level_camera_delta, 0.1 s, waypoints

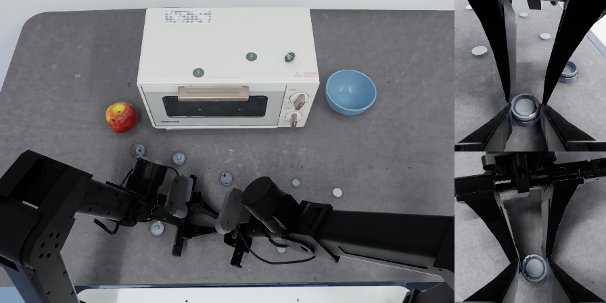R -10 748 201, -62 75 21, 32 0 95, 25. L -25 769 204, 90 41 -14, -16 0 -99, 26. Camera 779, -1 90 44, 100 1 0

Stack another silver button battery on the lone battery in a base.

R508492502500500500499 L498502500500500503495
